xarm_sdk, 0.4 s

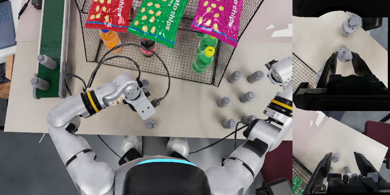R 326 -390 120, 29 -49 -82, -86 -51 0, 59. L 211 60 59, -28 -20 -94, -61 79 1, 34. Camera 131 9 707, 17 6 -98, 4 -100 -5
right.set_servo_cartesian([326.4, -390.0, 119.7, 179.9, -34.8, -59.6])
right.set_gripper_position(615)
left.set_servo_cartesian([211.0, 59.9, 58.8, 179.4, -20.3, -142.2])
left.set_gripper_position(357)

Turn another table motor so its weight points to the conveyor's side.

right.set_servo_cartesian([326.4, -390.1, 119.7, 179.9, -34.7, -59.4])
right.set_gripper_position(622)
left.set_servo_cartesian([209.8, 63.6, 57.4, 179.4, -20.4, -190.3])
left.set_gripper_position(250)
